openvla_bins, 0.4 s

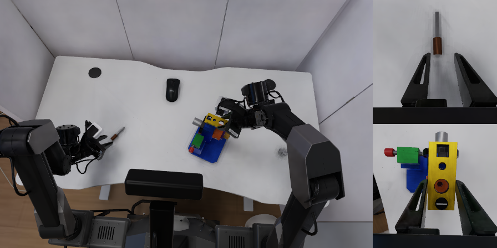R 123 -5 827, -52 9 85, 42 -84 35, 36. L -308 64 945, 45 -23 86, 76 61 -24, 30. Camera 947, 1 -38 -93

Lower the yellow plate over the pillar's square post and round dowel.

130 131 134 128 128 128 67 128 128 128 128 128 128 83
